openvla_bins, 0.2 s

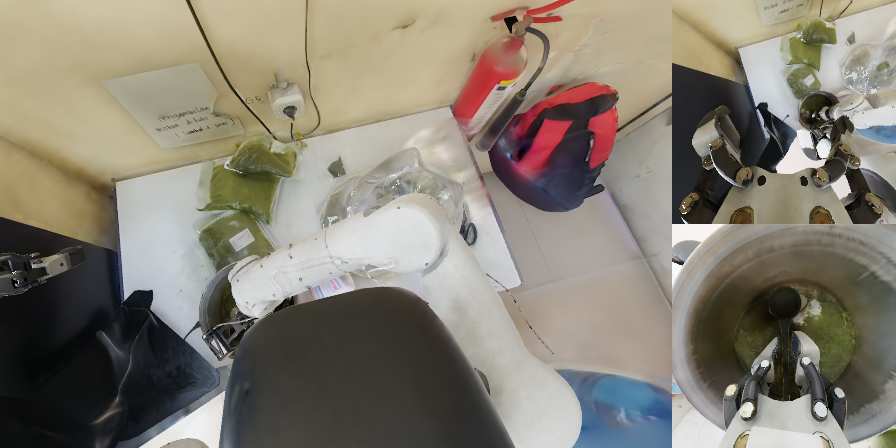R -213 237 833, -27 50 82, -68 -71 21, 15. L -402 37 442, 1 -31 95, 100 0 -1, 120. Camera 951, 0 -27 -96

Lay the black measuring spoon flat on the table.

132 116 87 125 132 153 0 128 128 128 128 128 128 255
